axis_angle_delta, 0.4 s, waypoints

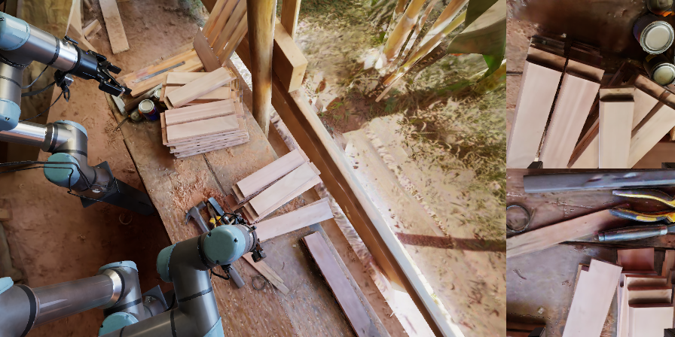R 498 -260 276, 22 1 -98, -5 100 0, 88. L 375 367 402, 46 1 -89, 0 100 0, 88. Camera 481 -303 1100, 15 27 -95, 87 -50 0

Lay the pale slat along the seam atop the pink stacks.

right position: 9.4 8.8 -12.5; rotation: -0.07 0.99 0.11 12.7
